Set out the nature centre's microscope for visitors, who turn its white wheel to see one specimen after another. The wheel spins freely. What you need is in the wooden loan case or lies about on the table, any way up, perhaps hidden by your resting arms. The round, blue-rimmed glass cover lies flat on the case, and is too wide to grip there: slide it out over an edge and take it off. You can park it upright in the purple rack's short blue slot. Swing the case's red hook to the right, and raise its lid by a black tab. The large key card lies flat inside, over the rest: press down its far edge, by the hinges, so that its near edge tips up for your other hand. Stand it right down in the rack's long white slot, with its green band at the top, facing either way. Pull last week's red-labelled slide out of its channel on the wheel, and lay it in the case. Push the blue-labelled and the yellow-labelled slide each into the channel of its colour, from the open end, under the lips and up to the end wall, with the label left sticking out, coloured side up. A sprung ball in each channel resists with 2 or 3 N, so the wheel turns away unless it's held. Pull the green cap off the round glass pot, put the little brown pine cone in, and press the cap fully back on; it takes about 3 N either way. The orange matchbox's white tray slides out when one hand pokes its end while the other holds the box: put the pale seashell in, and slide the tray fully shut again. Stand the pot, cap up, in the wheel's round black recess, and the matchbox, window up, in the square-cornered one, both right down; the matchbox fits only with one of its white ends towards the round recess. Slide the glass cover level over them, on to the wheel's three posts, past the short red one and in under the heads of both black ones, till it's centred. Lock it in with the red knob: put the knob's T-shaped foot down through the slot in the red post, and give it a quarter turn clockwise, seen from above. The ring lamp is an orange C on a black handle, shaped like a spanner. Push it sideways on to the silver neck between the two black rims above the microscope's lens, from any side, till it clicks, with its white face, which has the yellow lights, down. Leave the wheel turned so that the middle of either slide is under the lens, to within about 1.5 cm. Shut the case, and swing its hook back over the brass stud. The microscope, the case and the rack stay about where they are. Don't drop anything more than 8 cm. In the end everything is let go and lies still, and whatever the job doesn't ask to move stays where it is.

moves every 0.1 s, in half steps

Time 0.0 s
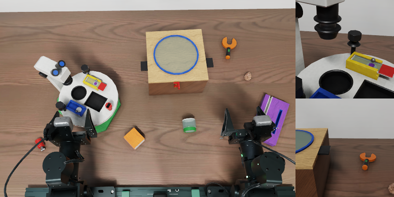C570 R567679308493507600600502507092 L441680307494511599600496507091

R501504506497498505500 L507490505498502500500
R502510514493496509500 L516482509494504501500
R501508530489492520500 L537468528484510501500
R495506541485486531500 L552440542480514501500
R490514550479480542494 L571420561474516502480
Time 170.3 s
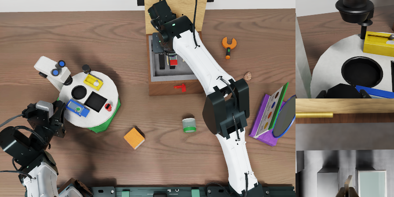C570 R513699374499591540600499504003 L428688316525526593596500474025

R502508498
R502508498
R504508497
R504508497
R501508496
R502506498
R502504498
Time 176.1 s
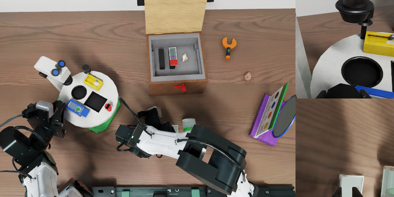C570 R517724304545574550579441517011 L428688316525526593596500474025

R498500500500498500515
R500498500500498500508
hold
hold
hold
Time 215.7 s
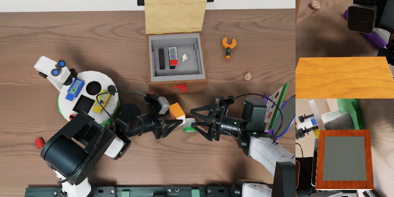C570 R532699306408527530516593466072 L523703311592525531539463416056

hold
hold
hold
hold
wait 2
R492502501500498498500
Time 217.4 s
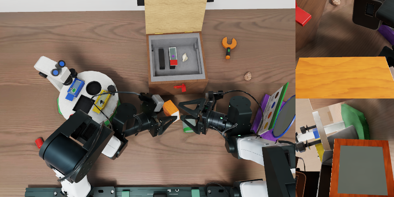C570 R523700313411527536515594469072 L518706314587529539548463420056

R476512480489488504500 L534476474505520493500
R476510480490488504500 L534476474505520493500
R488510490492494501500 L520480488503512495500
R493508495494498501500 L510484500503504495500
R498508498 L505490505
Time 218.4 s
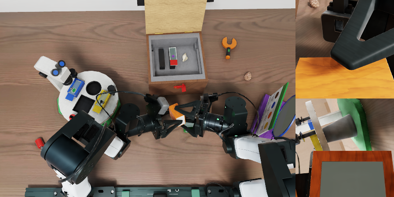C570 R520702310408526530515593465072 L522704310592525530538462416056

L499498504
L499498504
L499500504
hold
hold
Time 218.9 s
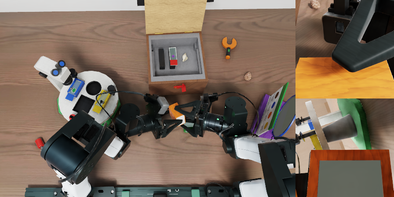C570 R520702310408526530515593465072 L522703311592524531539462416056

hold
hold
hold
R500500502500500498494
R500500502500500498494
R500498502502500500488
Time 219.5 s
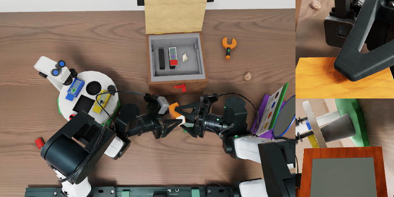C570 R520702309408527529515592464065 L522703311592524532539463416056

R499494504504500499488
R499496504504500499488
R501496504502500500488
R501496504502500500488
R501498504502500500488
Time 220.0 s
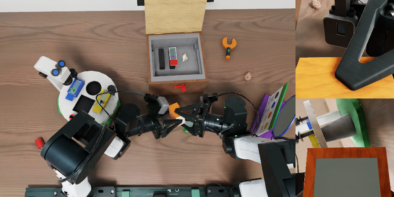C570 R520702309408527529516592465050 L522704311592525531539462416056

R501498504502500500494
R501498504502500500494
R501498504502500500494
R501498504502500500504
hold
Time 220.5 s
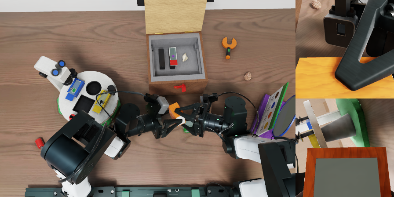C570 R520702310408527529516592465050 L522703311592525532539462416056

hold
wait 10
L496492499502500500507
L493486497
L487484494504500499519
L484486491502502498518
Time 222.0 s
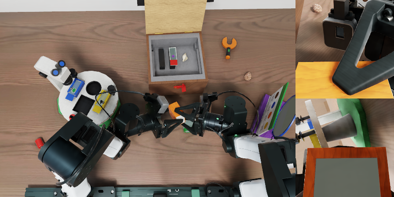C570 R520702310408527529516593466050 L522701311592523533539464415068

L466490481500502500513
L445502473
L442512471493502505500
L456520471493504505500
L473528474493506507500
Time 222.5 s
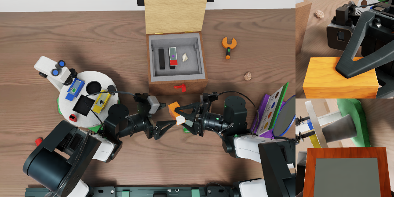C570 R520702310408527530516593466050 L516698310592521534540464416076

L482526477493506507500
L486520480497504505500
L487518482497504505500
L487518484497502505500
L487520484497502505500
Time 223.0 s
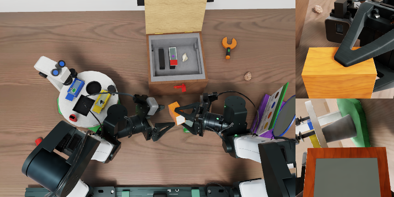C570 R520702310408527530516593466050 L514699309592523532539463416076

L492516487
L495510493
L497506496
L498504498
hold
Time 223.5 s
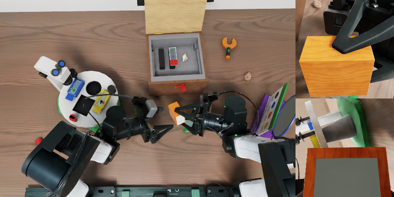C570 R520702310408527530516593466050 L514701307592524531539463415076

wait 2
R506494497510498496500
R510488498519498495500
R515486493542492487500
R522486488559488480500
R525490481572482471500
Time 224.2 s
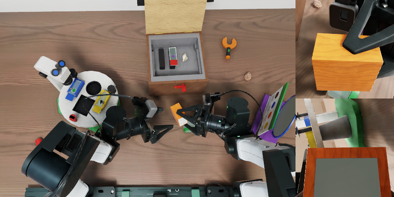C570 R522702309409529531523595479050 L513701307592524531539463415076

R524488484582478468500
R522484486592474466500 L511488502498504498500
R522486486594474466500 L521476503498508498500
R524486484594474466500 L530460499488514500500
R523488482591474464500 L538438496483520497500
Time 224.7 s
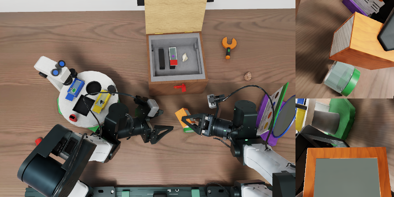C570 R527701306412533534543586527050 L514702306591532526538456419076

R523488482591472464500 L539432493477524498494
R522488484593472464500 L543436489469528499494
R522490484593472464500 L539450493462528501488
R519492482589472462500 L537458502460526501488
R519492480587472463500 L534466508458526501488
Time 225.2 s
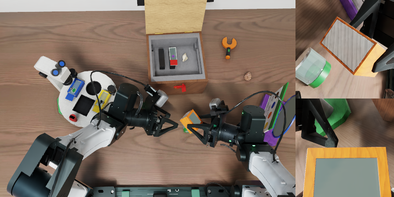C570 R532701303415535539552551569050 L518698304590543500533433433059

R519492482585472465500 L533476513454526504488
R516492485578474468500 L527480514454522504488
R512494486569476474500 L521476519458520503488
R508494486552480481500 L518472519458514503488
R504494487536484486500 L516470524458512501488
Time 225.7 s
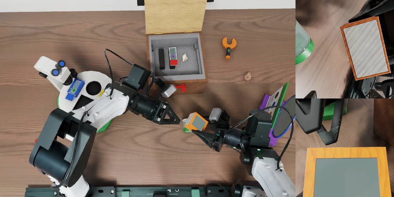C570 R536700301416535542548511587050 L520698304583548471537414465036

R500494490525488492500 L516466524464508500488
R499492494518492497500 L516464524471504497488
R499492496510496500500 L515466518481502495488
R499492496506496501500 L515470516487500494488
R499494496506498501500 L512480512495500493489
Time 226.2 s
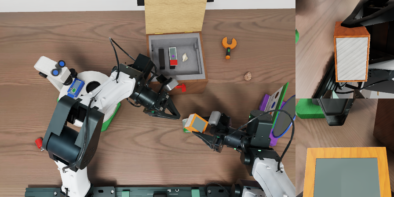C570 R536700301416534541545502589050 L521694305581543460539410482014

R499494496 L510486510497500494491
R499498496 L508490511499500494494
L508490511499500496495
L508490511
L510492510
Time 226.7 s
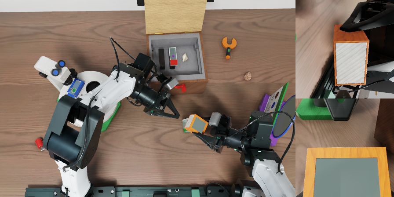C570 R536700300415533541544501590050 L522693306581543460539410482000

L508494509
L505496503
L502498502500500498504
hold
hold
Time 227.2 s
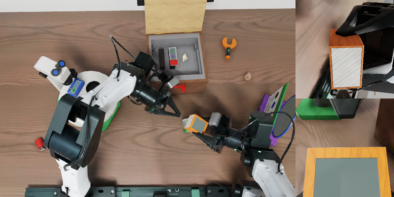C570 R536700300415533541544501590050 L522693307582541460537409482000

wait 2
L506504487498502502500
L509508472499502506500
L524512465502502510500
L535518457502500514500
L537516455500500514500
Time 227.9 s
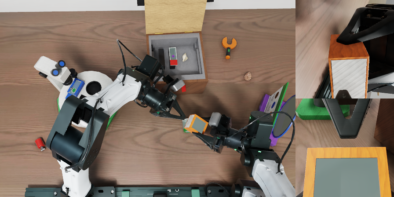C570 R536700300415533541544501590050 L527695304581542460537409480000

L532514460498498513500
L527524467496496511500
L524534465494496513500
L521532466494496513500
L517530467494498513500
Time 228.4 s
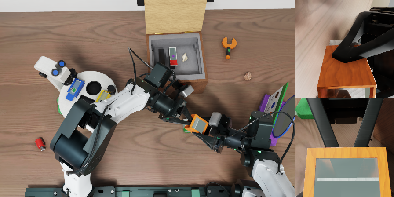C570 R536700300415533542545501589050 L534698301581544461539410480000

L513516482497496509500
L511504496501496504500
L508504497
L503506493
L503506491
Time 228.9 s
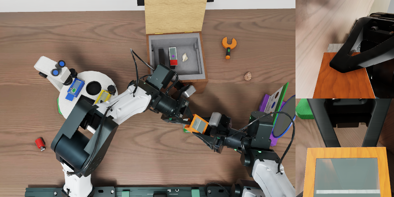C570 R536700300415533542545501589050 L536698301582544462540410482000

L503506491
L503506491
L503506491
L501506492
L499506492
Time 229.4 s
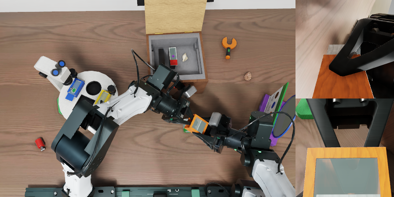C570 R536700300415533542545501589050 L536699301581544462540410481000

L497504492
L497502494
hold
L500496498
L500496498
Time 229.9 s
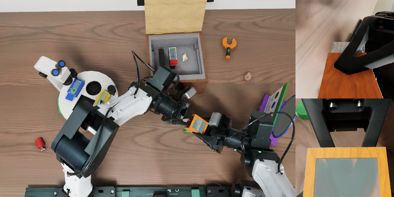C570 R536700300415533542545501590050 L536700301581546462542411481000

hold
hold
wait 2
L494476515505500495500
L489454530508498490500
L470444540510498490500
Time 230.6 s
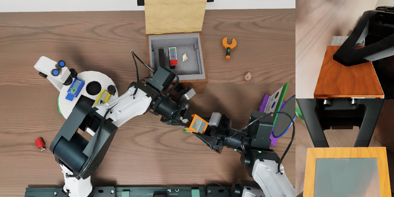C570 R536700300415533542544501590050 L535699299580546462543411482000

L458438550512500490500
R499498508501496494500 L455440555514500487500
R496498515502492487500 L460446552518502485500
R492504499506484475500 L473470531512504488500
R486514480510478462500 L480492514505504491500
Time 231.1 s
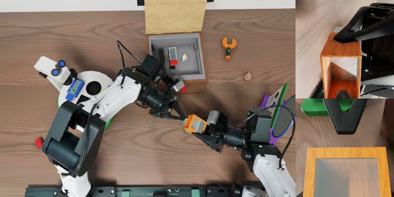C570 R534700299415539535540505592050 L526694304579548462544412482000

R484542456506470452500 L490494510503504493500
R485562450503466447500 L494494513503502491500
R492592444497464448500 L497492519503500491500
R500612443490466451500 L499492520503498491500
R507610458492476463500 L497492521501498494500
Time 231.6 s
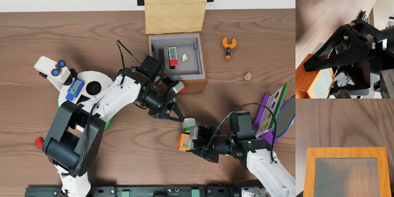C570 R530712288422561514520503598050 L525694303579548461544412480000

R511602472496486474500 L497492521501498494500
R512578478495492485500 L499494518499498494500
R510558476494494489500 L502498512
R507534483497496494500 L503504504
R506520489501498496500 L500506502
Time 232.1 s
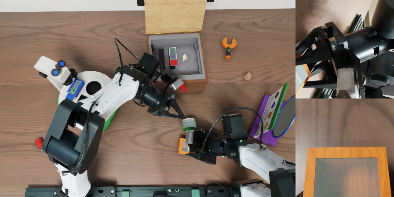C570 R531724287427567511515501599050 L525693305580545461541411481000

R506516487 L500502502
R506514485
R506514485
R506514485
R506514485
R506514485
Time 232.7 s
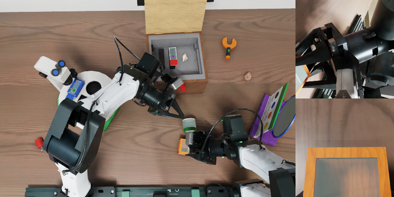C570 R531725286427567511515501599050 L525693305581545461541411481000

R506510489
R505508493
R503506495
R501506494
R501506496
R503506495
R503506495
R503504495
R503506495
R501506496
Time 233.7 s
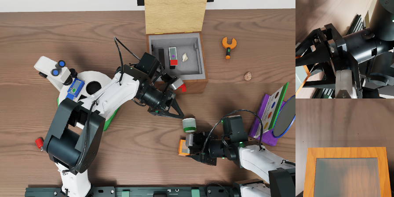C570 R531725286427567510514500599050 L525693305581545461541411481000

R501504496
R503504495
R504504497 L497514484504504501500
R504504497 L493528471511508502500
R502504498 L487540462530514497514
R502504498 L480548455545520492509
R502504498 L476540453561524488520
R504504497 L478532453572528483514
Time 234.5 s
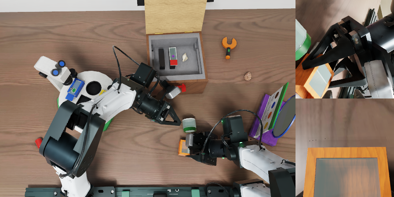C570 R531725286427567510514500599050 L522701302581548466534415459020

R504504497 L479532451576530483524
R502504498 L479536449574530483517
R500488512504502499514 L477538449575530485524
R499474527510502500500 L475540450575530485517
R497458529511502502516 L478534455577530485524
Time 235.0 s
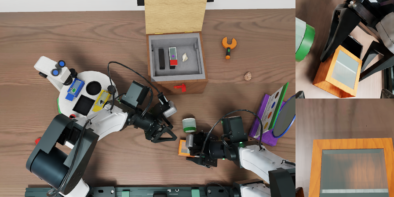C570 R532726284429570509515502599064 L518708295583551477513441420060

R491442532513500506508 L479532461576530483517
R489418541515502507500 L482530465576528483514
R488398547517504507500 L481530463577528485507
R487374577513520504500 L482526465565524489500
R487360604506536501500 L484524466557522490500
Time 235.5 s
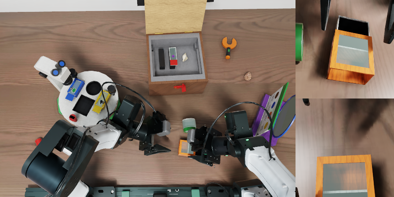C570 R533713288431571512519502598070 L516714291587548487495483402078

R485364624498548498496 L487516474543516493500
R486376628489556496500 L490514475532512497500
R484392633485562494492 L492512477518508501500
R485402639483566495494 L493512481511504502500
R487410646483570493492 L495510483507504503500
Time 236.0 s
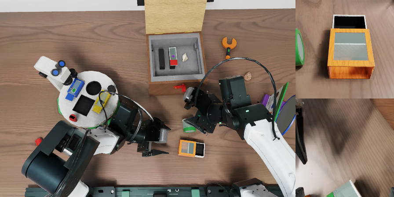C570 R530695312444579526550508586060 L515714290588546490489499401078

R488418652485572493494 L495510481
R486432657486574492491 L495510483
R488442656486576492493 L495510481
R490458654486580492490 L496506487
R492466654488582492493 L499502492
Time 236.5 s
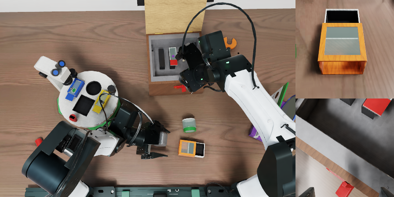C570 R528690341467589532583511555045 L514716288587548489488499401078

R496486641488584490491
R502500628488584488494 L502496500
R508512606490582488500 L500494500
R510516594492580489500 L500496500
R510510571496568490500
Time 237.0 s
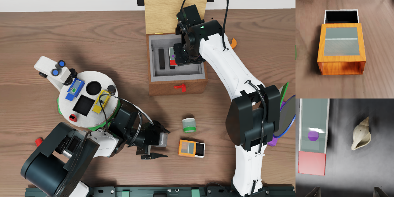C570 R530699360495597524599503510038 L514716288587548489487501401078

R508504556503558493500
R505492540508544497500
R500484533508534499500
R495476527511522502500
R490474524513514504500
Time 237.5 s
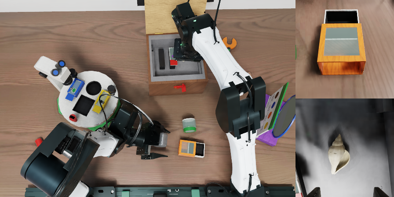C570 R532703364506598520599496488038 L514716288587548489487501401078

R487472520511508504500
R487472520511506504500
R487472520511504504500
R487472518511504504500
R488478514509502505500
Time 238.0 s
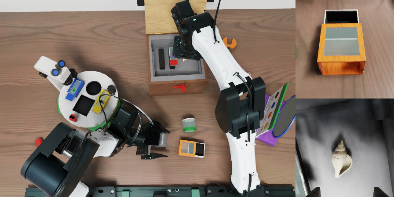C570 R531701366506597523599498486038 L514716288587548489487501401078

R491486508507502503500
R497490505
R499490504
R500492502
R498492502
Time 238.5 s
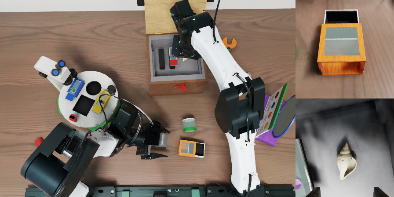C570 R531701366505597524599499485038 L514716288587548489487501401078

R500492502
R500492500
R500492500
R500492500
R500492500
R500494500
R500494500
R500494500
R500494500
R500494500
R503512495498500500500
R506530489494502499500
R515550493491504497500
R522566496491508497500
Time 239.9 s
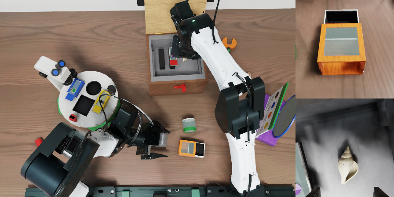C570 R530703367505596526599499485038 L514716288587548489487501401078

R522570500492508499500
R521576494489506498500
R521570494487506496500
R521570492487504496500
R512558498489504498500
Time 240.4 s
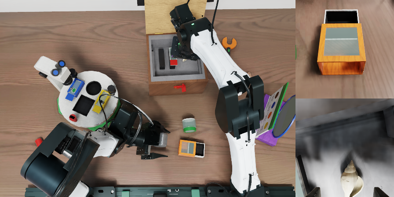C570 R530706369504596529599501484038 L514716288587548489487501401078

R504550501491502497500
R506548499491502497500
R506548499491502497500
R508548497489502498500
R509550494489502498500
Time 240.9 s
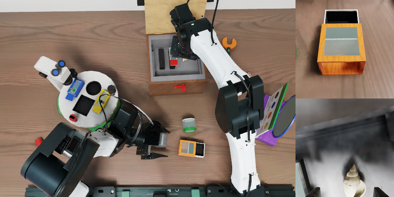C570 R530706370503595530599502484038 L514716288587548489487501401078

R510550496489502498500
R507544495489502498500
R507530495491502497500
R506512497
R504498499
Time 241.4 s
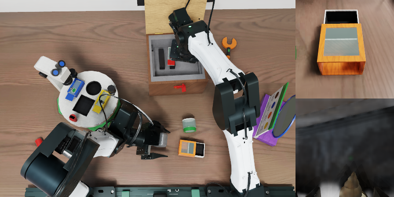C570 R530712369505597525599499483038 L514716288587548489487501401078

R504498499
hold
hold
hold
hold
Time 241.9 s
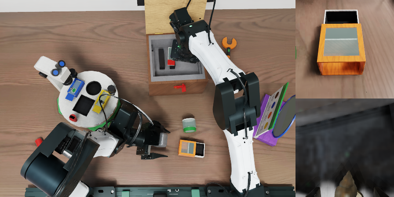C570 R531712369505597525598499483038 L514716288587548489487501401078

R498498502502498502495
R498498502500500502495
R498500500500500500492
R498500500500498500492
R498500500500498500492
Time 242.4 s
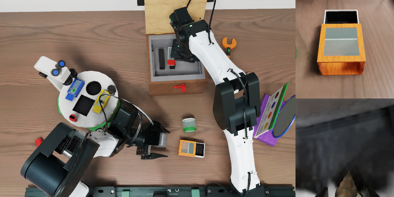C570 R531712369505597525598499482026 L514716288587548489487501401078

R498500500500498500492
R498500500500498500492
R498500500500500500492
R498500500500500500492
R498500500500500500495
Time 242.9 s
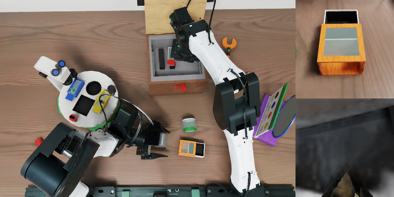C570 R531712369505597525598499482019 L514716288587548489487501401078

R500500498500500500495
R500500498500500500506
hold
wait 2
R490470502507498503500
R479438506511496504500
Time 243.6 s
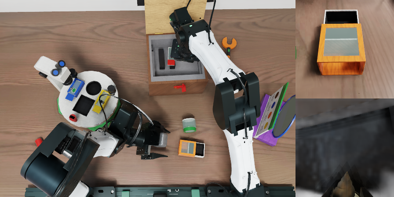C570 R531712369505597525598499482019 L514716288587548489487501401078

R481410497511496504500
R482384491513498506500
R485390470509494505500
R488396455507492505500
R494396428505484507500
